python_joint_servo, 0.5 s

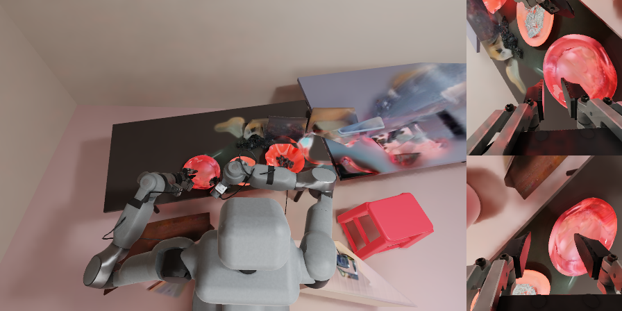R joints 11 73 -56 101 -17 -23 -70, 405 153 140, 20 35 -92, 44 80 40, 54. L joints 70 -31 -41 -122 22 -13 62, 453 252 209, 58 -40 -71, -58 40 -71, 21. Camera -119 34 1328, 52 2 -85, 4 -100 0
right.servo_j([0.198, 1.278, -0.978, 1.768, -0.291, -0.400, -1.215])
right.gripper.move(0.054)
left.servo_j([1.227, -0.544, -0.707, -2.135, 0.378, -0.222, 1.077])
left.gripper.move(0.021)

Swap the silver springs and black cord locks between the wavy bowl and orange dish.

finish()
